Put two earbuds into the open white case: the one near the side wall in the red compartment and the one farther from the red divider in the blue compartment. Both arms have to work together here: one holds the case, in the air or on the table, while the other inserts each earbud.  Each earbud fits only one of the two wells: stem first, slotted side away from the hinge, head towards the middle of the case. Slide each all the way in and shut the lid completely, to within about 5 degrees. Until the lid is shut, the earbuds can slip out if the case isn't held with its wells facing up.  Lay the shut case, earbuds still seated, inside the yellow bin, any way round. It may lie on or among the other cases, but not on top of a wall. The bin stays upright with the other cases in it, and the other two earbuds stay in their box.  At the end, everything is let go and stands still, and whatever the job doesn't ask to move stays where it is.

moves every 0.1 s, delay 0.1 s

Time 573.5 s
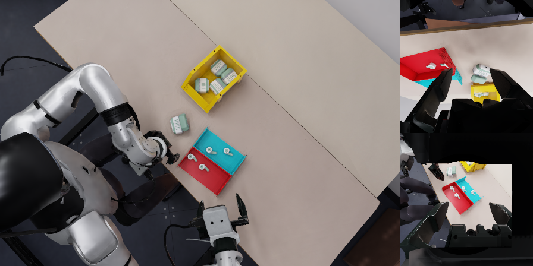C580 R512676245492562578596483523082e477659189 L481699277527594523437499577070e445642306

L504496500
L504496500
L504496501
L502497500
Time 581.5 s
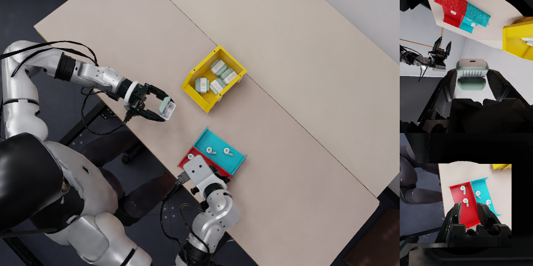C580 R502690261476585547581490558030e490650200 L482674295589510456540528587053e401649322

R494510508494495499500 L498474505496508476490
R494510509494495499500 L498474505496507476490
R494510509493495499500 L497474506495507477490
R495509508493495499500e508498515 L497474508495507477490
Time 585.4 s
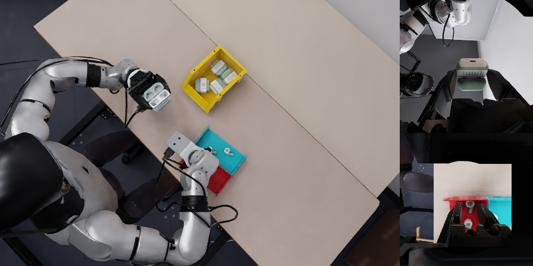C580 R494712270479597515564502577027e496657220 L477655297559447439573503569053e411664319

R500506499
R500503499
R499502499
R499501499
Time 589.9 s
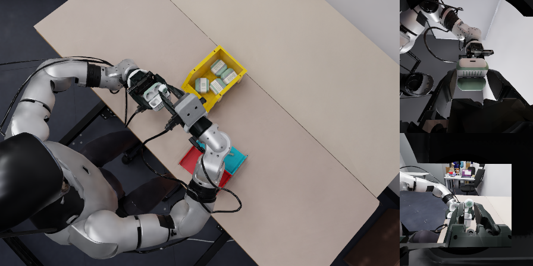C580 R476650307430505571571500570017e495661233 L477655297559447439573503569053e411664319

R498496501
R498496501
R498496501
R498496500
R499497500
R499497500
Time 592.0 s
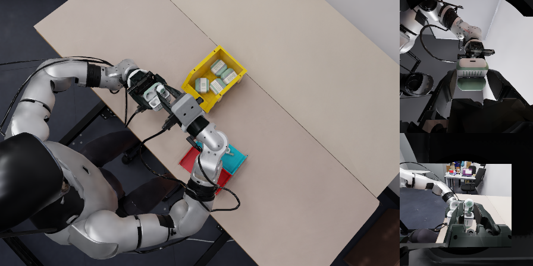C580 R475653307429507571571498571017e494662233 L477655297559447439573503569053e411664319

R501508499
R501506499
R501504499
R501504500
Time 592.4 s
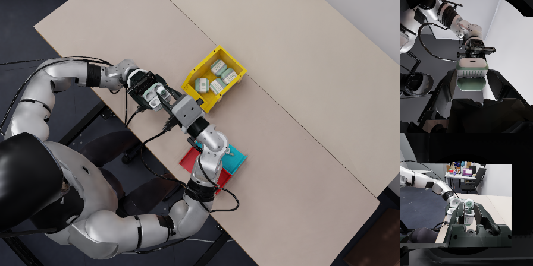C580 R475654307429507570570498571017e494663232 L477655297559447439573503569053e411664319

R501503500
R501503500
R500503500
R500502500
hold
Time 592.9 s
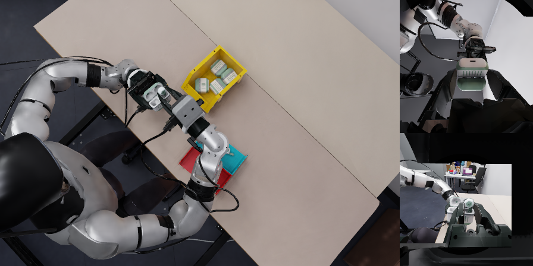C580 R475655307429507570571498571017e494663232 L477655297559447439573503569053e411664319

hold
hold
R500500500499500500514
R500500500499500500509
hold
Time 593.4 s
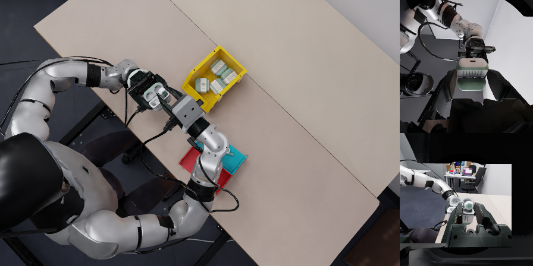C580 R475655307429507571571498571024e494663232 L477655297559447439573503569053e411664319

hold
hold
hold
R509495491499500499500
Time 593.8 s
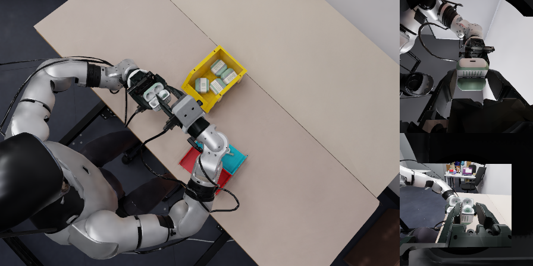C580 R475655307429508571571499571026e494662232 L477655297559447439573503569053e411664319

R519490482498500497500
R523497480494499491500
R521507484490498487500
R519519488487498483500
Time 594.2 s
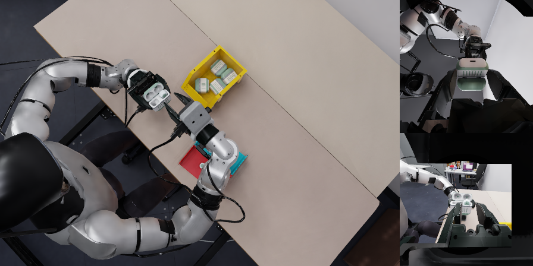C580 R481655301430517569570498572026e496658229 L477655297559447439573503569053e411664319

R518524490485498483500
R518525490486498482500
R518525490486499482500
R519525489486499481500
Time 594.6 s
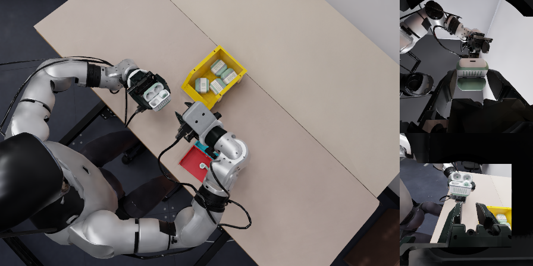C580 R487663297434543562567496574026e498652229 L477655297559447439573503569053e411664319

R519524489485498481500
R519524489485498481500
R520524489485498481500e502483501
R520524488485499481500e501483501
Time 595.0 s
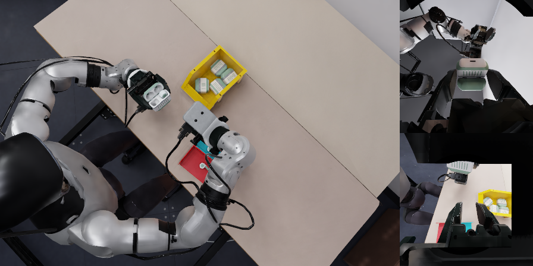C580 R494672292445567550563494577026e498648230 L477655297559447439573503569053e411664319

R520525488485498482500
R519526489486498482500
R520524489486498482500
R519523488486498481500
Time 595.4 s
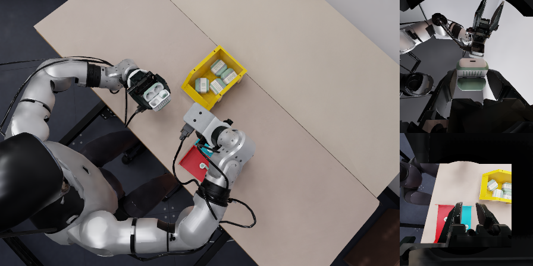C580 R502680287461585535559495580026e499644231 L477655297559447439573503569053e411664319

R520522489485498481500e500490505
R520522489485498481500e499489506
R521523488486498481500
R521525487485499481500
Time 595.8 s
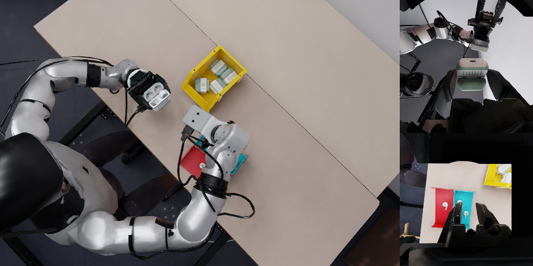C580 R509687282480596517555497583026e498641234 L477655297559447439573503569053e411664319

R520522489486498480500
R519519491487498481500
R518516492489498484500
R515512494491499487500
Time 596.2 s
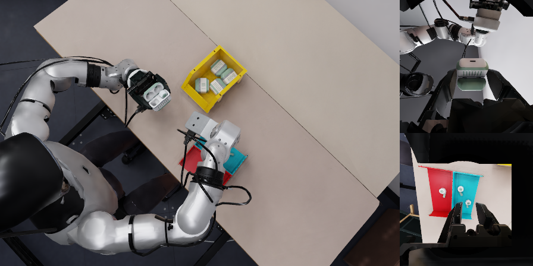C580 R515695277501600500553500585026e498641236 L477655297559447439573503569053e411664319

R511506496495500491500e499494506
R510504497496500492500e499493505
R508505497496500494500
R508507497496500494500
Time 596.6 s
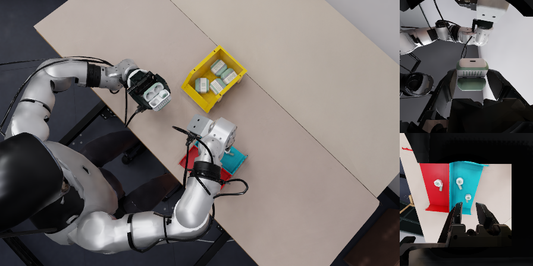C580 R519698275512599492551501586026e498640238 L477655297559447439573503569053e411664319

R508505498496499493500
R510504498496500493500
R509504498496500493500
R509503499498500494500
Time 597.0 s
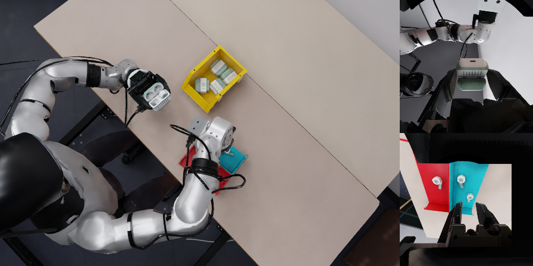C580 R520700274517598487550503586026e497641240 L477655297559447439573503569053e411664319

R507501499499500495500
R505500500e499495502
R503499501e499495502
hold
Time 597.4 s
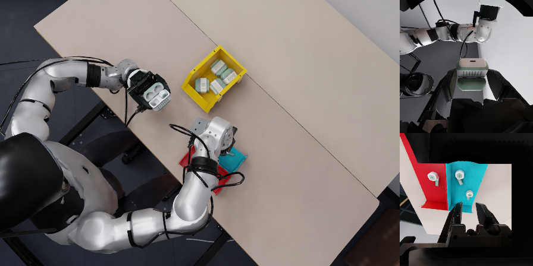C580 R522700273522596485551502586026e497641240 L477655297559447439573503569053e411664319

R502500501
R502499502
R501499502
R501499501
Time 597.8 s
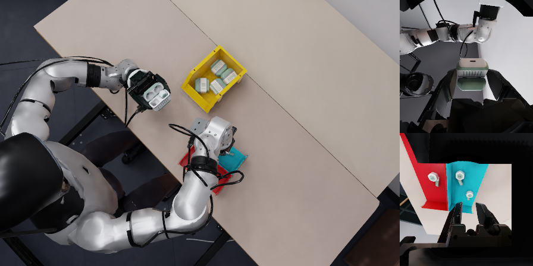C580 R522701274522596485550502586026e497641241 L477655297559447439573503569053e411664319

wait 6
R504508499
R507516498
R506514497
R504513497
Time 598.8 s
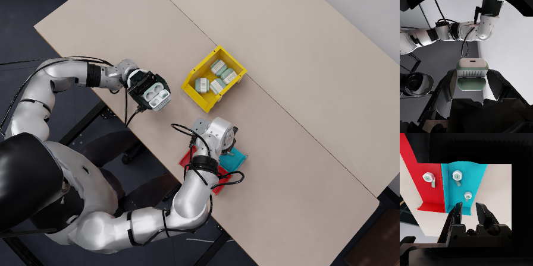C580 R523703274522597486550501586026e497642241 L477655297559447439573503569053e411664319

R503514498
R502513498
R502511498
R501510498
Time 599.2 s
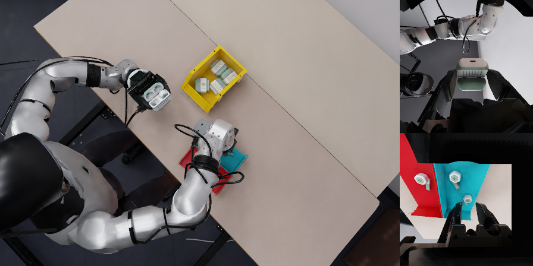C580 R524707274522597486550501586026e496645242 L477655297559447439573503569053e411664319

R500511498
R500510497
R501507497
R501507497
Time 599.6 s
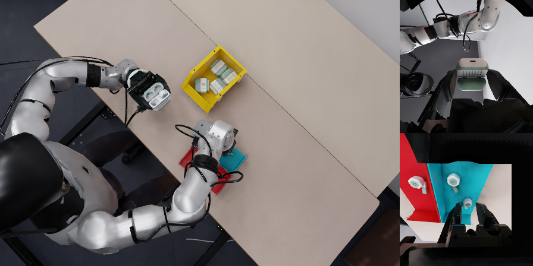C580 R524710274522597486550501586026e496646243 L477655297559447439573503569053e411664319

R500508498
R500506497
R500503497
R500502497
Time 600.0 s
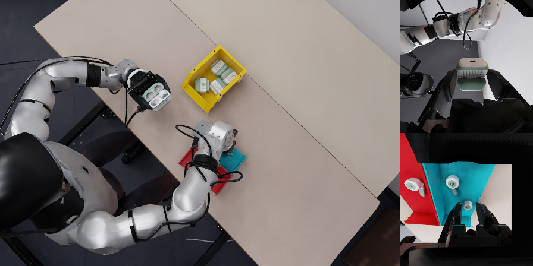C580 R524711274522597486550501586026e496647243 L477655297559447439573503569053e411664319

R500501497
R500501497499500500485
R500501497499500500485
R500501498499501500491
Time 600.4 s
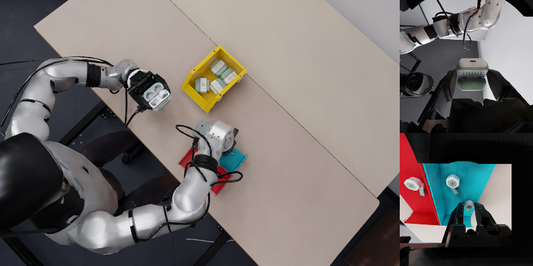C580 R524711274522596486550501586019e496647243 L477655297559447439573503569053e411664319

R500501498499501500494
R500501499500500500494
R499501500500500501494
R499501500500500501504
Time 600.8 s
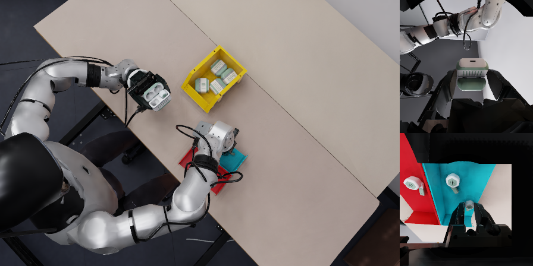C580 R525711274523596486551501586017e496647243 L477655297559447439573503569053e411664319

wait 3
R499485500
R500469500
R492457504504501504500
R484455509507502508500
R475458512511503514500
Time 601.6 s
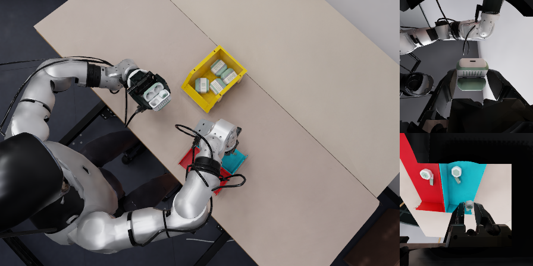C580 R524701273520597487552501585017e497641240 L477655297559447439573503569053e411664319

R470461515514503517500
R468462516515503518500
R467462517516503518500
R467461517516504519500
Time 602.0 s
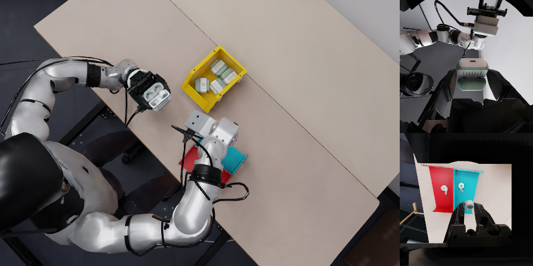C580 R514689278500600501557499582017e498636236 L477655297559447439573503569053e411664319

R467460516516504519500
R467459517516504519500
R467459516516503518500e497485491
R467459516516503518500e497486492
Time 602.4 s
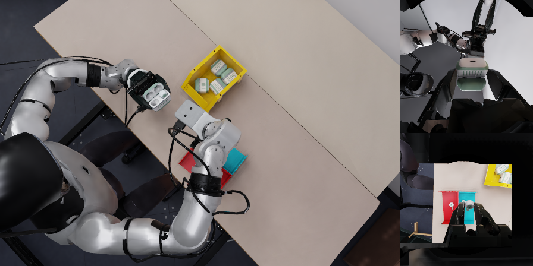C580 R502677283479596519562498578017e498632232 L477655297559447439573503569053e411664319

R468461515516504519500
R467463514515504519500
R468459515516504519500
R468459514516504519500
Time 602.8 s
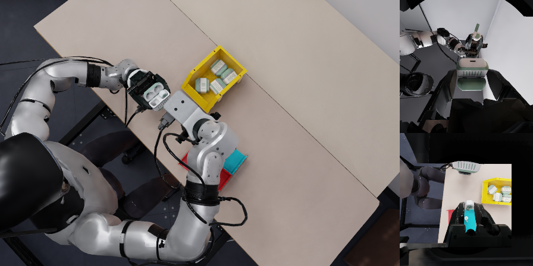C580 R491665289460584536567499575017e497629229 L477655297559447439573503569053e411664319

R468458515516504519500
R466461515515504518500
R465464516515504518500
R473479513510502512500
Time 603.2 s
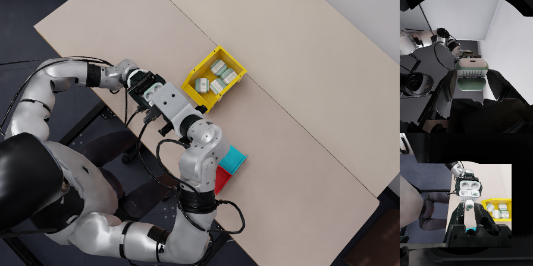C580 R479653295446566553571502570017e497629228 L477655297559447439573503569053e411664319

R482491510505500506500
R489498507
R492500506
R493500505
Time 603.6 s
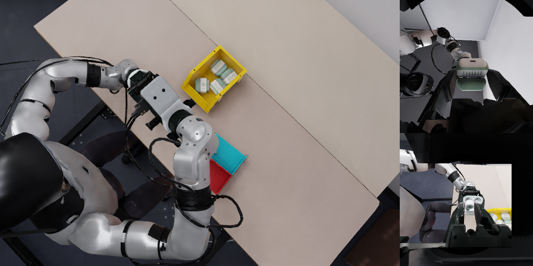C580 R473650299442559557572503570017e497630229 L477655297559447439573503569053e411664319

R493500505
R493500505
R494500503
R496498502
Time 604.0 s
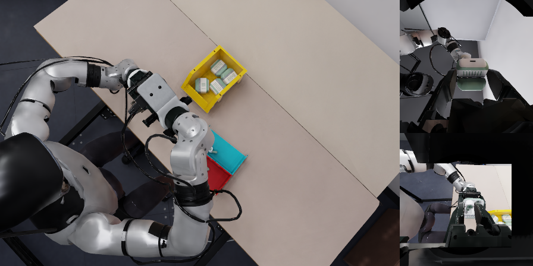C580 R471651300442559557572503570017e497630231 L477655297559447439573503569053e411664319

R497497500
R498497500
R498496500
R499496500
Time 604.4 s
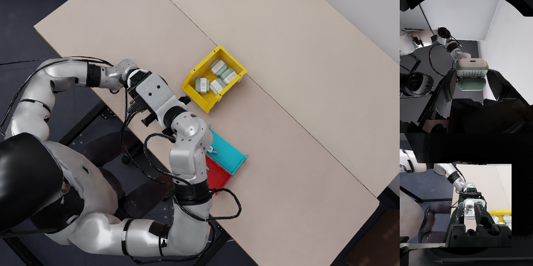C580 R470652301442559557572503570017e497631231 L477655297559447439573503569053e411664319

R499497500
R499498500
hold
hold
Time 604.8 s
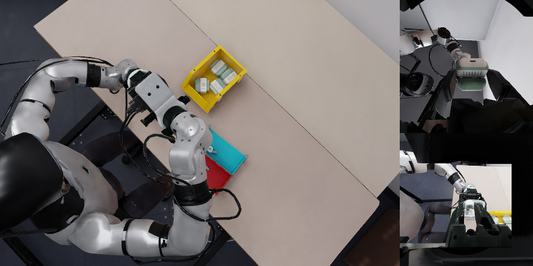C580 R470651301442558557572503570017e497631231 L477655297559447439573503569053e411664319

hold
R501502500500501501500
R501505500
R501507500499501502500
R501507499
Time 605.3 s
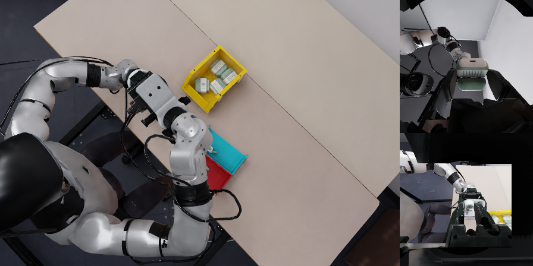C580 R470652301442558557572504569017e497631231 L477655297559447439573503569053e411664319

R501508499
R501508499
R501509499
R502509499
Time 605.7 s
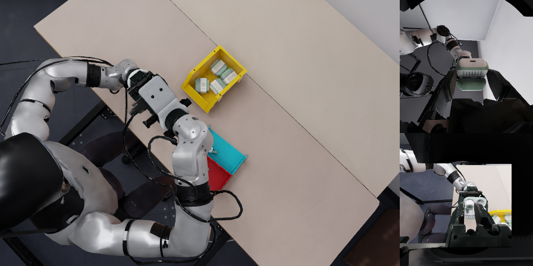C580 R471654300441557557572505569017e498633230 L477655297559447439573503569053e411664319

R502509499
R502509499
R501510499
R501509499
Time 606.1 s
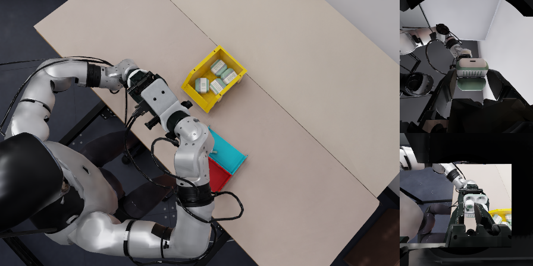C580 R471656300441557557572505569017e498634229 L477655297559447439573503569053e411664319

R501506499
R501504500
R501503500
R502503500
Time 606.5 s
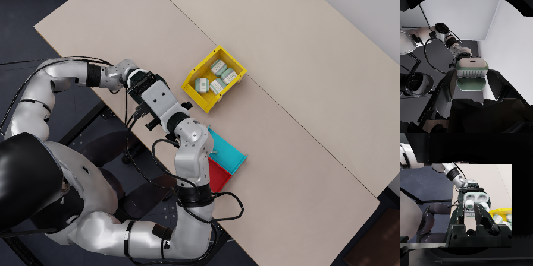C580 R471658300441557558572505569017e498635229 L478655297559447439573503569053e411664319

R501503500
R501503500
R501503500
R501502500
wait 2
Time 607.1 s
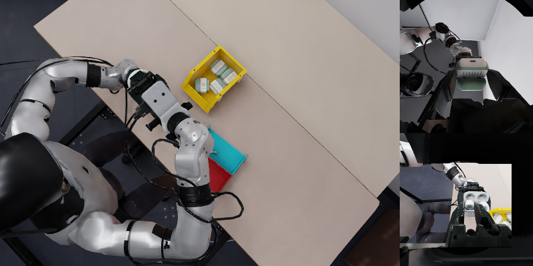C580 R471658300441557557572505569017e498635229 L478655297559447439573503569053e411664319

hold
R500500500500500500514
R500500500500500500507
hold
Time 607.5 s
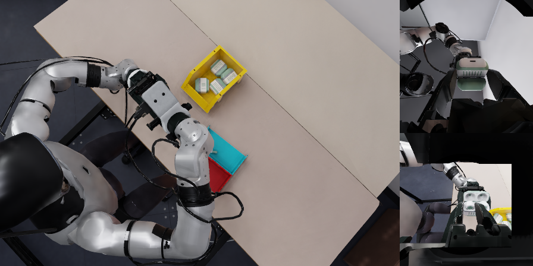C580 R471659300442558557572505569024e498635229 L477655297559447439573503569053e411664319

hold
hold
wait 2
R501495502503501502500 L499502502506502504490
R502490503506503504500 L499504504511504509490
